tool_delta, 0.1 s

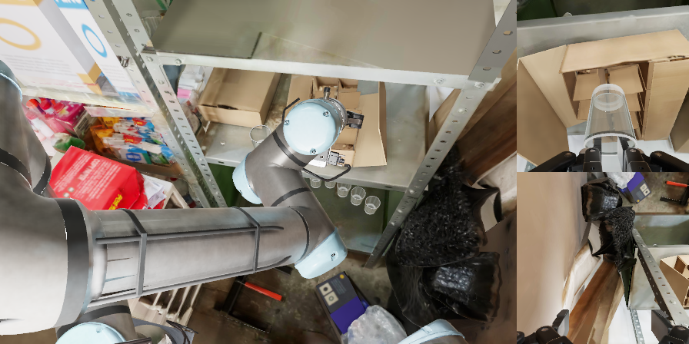R 417 347 214, 12 88 46, -97 0 24, 87. L 99 615 491, 22 72 66, -95 0 33, 20. Camera 782, -10 86 49, 99 11 0

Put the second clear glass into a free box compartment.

L497466505501500502515
